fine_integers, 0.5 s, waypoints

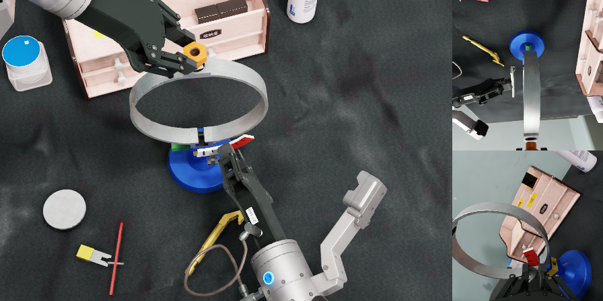R 460 3 107, 98 19 -10, 0 -46 -89, 14. L 511 43 264, -7 -65 -75, 99 -10 0, 26. Camera 95 78 860, 44 -8 -89, -19 -98 0
46033,276,10690,-16804,8237,-13535,1410,51121,4311,26386,19071,17237,-7195,2642

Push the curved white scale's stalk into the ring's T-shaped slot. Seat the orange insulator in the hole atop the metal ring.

47564,1533,10449,-16840,8806,-13445,0,51127,4307,26377,19088,17235,-7196,0
